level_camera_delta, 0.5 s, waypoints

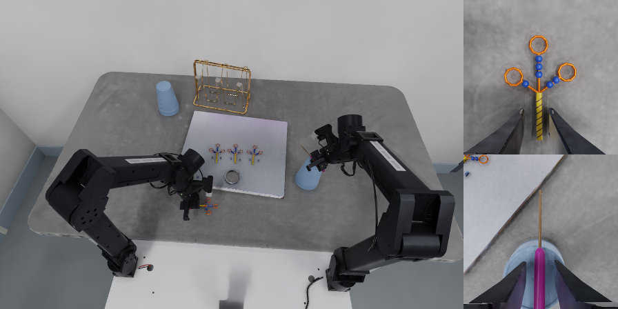R 285 734 487, -24 89 40, 86 0 51, 23. L -100 840 378, 25 97 -2, -4 -1 -100, 20. Camera 853, 1 82 57, 100 -2 0

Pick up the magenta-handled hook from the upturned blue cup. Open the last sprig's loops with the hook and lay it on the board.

R500500501501500500477 L500502500500500500480
